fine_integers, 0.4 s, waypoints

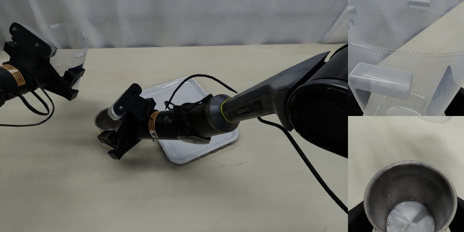R 350 133 51, 35 81 -48, 92 -40 0, 69. L 450 238 156, 88 -30 -37, -45 -79 -42, 74. Camera 8 -1 488, 65 -2 -76, -1 -100 1
34958,13276,5131,-19276,-12610,-11433,6897,45034,23771,15594,-23362,9879,-17169,7360

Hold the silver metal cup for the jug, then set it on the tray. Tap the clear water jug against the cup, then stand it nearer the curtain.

34959,13269,5127,-19265,-12600,-11434,2757,42782,22488,14796,-19373,15463,-14193,3289
